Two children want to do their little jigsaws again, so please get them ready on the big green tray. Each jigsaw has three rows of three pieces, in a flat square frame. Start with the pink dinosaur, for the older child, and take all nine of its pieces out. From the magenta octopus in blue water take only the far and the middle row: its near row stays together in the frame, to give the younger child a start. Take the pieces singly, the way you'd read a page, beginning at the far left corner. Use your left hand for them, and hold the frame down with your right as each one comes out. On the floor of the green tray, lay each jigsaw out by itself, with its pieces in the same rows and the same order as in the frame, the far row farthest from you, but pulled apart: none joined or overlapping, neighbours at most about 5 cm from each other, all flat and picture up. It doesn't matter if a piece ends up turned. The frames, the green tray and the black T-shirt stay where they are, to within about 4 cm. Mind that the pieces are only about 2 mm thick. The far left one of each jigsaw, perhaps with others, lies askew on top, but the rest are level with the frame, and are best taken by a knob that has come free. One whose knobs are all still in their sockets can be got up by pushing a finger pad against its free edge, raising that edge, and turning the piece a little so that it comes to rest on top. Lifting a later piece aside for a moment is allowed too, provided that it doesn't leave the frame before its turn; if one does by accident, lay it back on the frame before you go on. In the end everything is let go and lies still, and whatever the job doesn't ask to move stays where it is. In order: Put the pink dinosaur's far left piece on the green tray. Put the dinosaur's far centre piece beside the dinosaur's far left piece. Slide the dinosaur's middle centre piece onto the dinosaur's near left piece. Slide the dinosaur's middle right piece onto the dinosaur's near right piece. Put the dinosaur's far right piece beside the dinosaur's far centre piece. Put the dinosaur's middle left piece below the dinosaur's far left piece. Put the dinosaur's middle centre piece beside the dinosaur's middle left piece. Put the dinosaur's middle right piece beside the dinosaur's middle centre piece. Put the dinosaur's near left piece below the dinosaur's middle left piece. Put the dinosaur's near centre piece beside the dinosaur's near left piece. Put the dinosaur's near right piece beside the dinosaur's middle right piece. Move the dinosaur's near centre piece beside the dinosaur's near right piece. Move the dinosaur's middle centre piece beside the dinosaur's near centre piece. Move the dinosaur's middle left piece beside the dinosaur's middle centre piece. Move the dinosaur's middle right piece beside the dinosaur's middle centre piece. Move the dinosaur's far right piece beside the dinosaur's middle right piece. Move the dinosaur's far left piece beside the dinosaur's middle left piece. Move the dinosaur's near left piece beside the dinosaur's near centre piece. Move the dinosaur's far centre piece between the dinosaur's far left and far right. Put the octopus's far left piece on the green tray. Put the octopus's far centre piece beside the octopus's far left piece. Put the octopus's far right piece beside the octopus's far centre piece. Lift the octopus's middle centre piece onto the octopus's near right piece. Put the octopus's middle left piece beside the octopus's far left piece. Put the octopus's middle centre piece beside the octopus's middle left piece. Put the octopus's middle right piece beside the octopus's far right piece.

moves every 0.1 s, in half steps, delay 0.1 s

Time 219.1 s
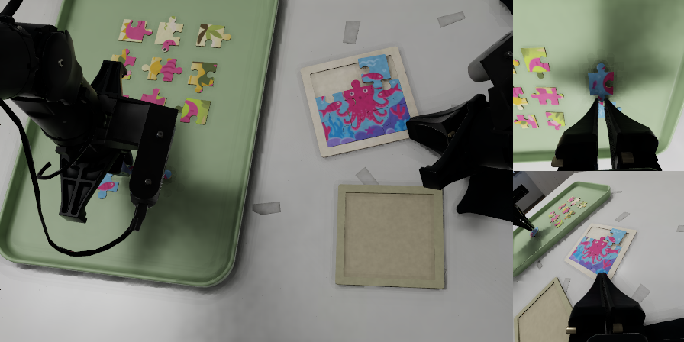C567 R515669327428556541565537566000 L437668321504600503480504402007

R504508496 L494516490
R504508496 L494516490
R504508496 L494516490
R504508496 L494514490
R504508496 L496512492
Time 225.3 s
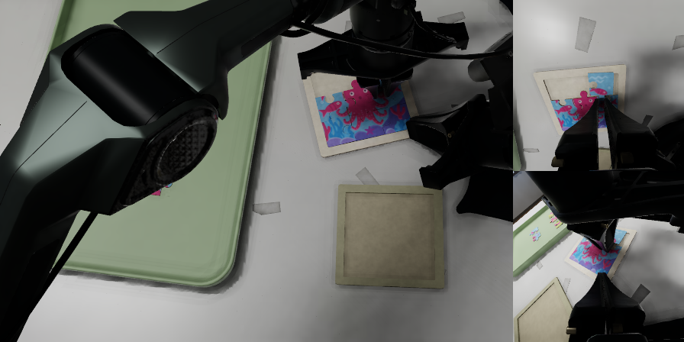C567 R515669327428556541565537566000 L506670340499600499599501512007

R504508496 L494516494
R504508496 L496514494
R504508496 L498500498500500502500
R504508496 L500488500500500500500
R504508496 L500478500
R504508496 L500468500
R504508496 L500470500
R504506496 L502472504
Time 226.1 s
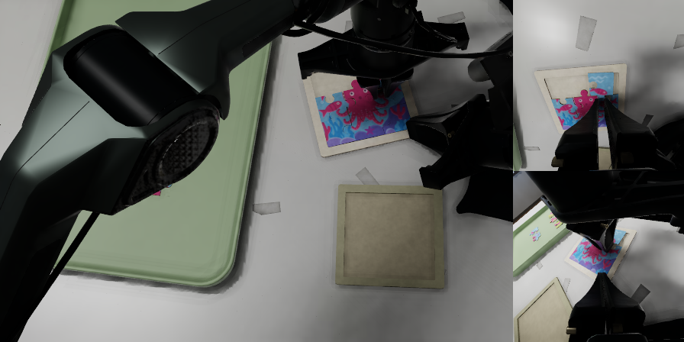C567 R515669327428556541565537566000 L506670339497600498599503512007

R504508496 L504474506
R504508496 L504474506
R504508496 L504476506
R504508496 L504476504
R504508496 L504478504
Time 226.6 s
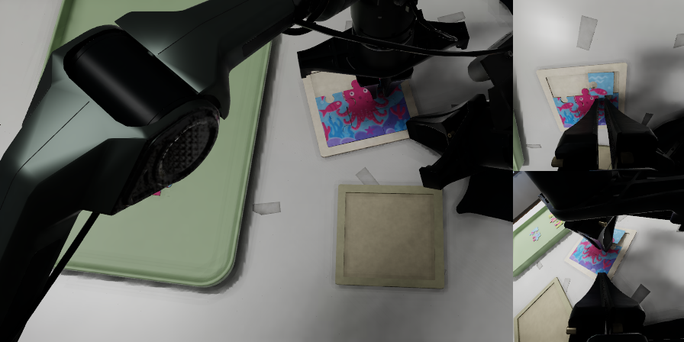C567 R515669327428556541565537566000 L506669339497600498599503512007

R504508496 L504482504
R504508496 L502488504
R504508496 L500496502
R504508496
R504508496
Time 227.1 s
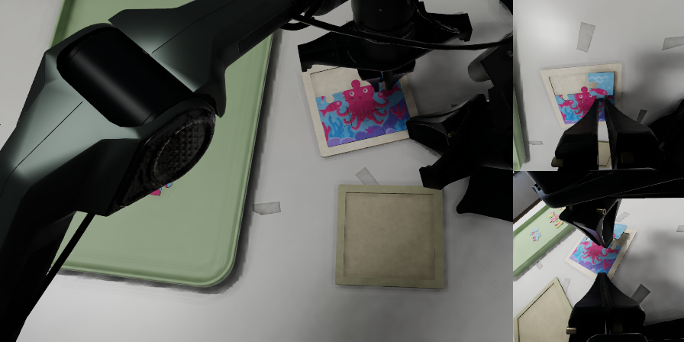C567 R515669327428556541565537566000 L507667340499600499599502512007

R504508496
R504508496 L488490493500504500500
R504508496 L475478485500506500500
R504508496 L446472469500512500500
R504506496 L424472458502514500500
R504508496 L399480445502516498500
R504508496 L383486440502516498500
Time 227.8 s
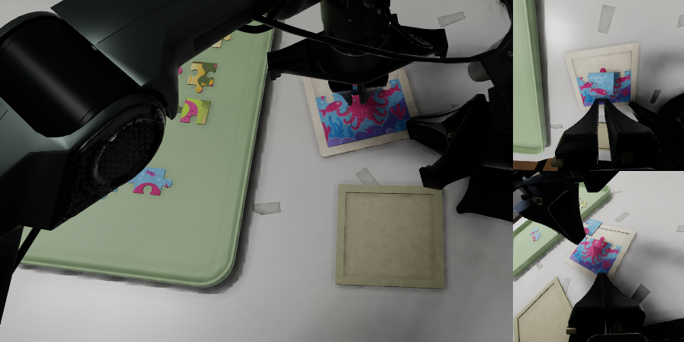C567 R515669327428556541565537566000 L495660331497600497600503505007

R504506496 L375498434502518498500
R504508496 L372506432502518498500
R504508496 L374518432504518498500
R504508496 L376526430504518496500
R504508496 L391540439502518496500
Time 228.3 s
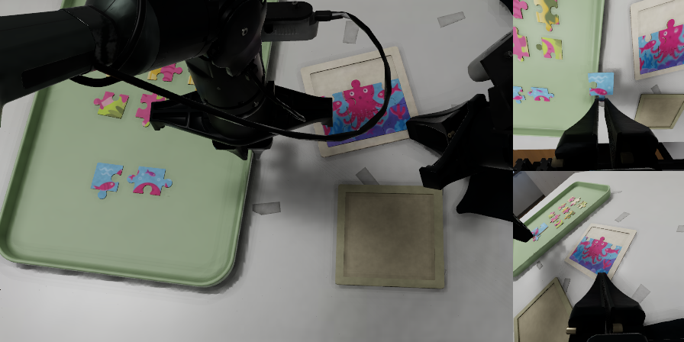C567 R515669327428556541565537566000 L468659315498600498600502493007

R504506496 L405548447502518498500
R504508496 L436550467502516498500
R504508496 L459546480502514498500
R504506496 L480538493502510498500
R504508496 L490534495502506498500
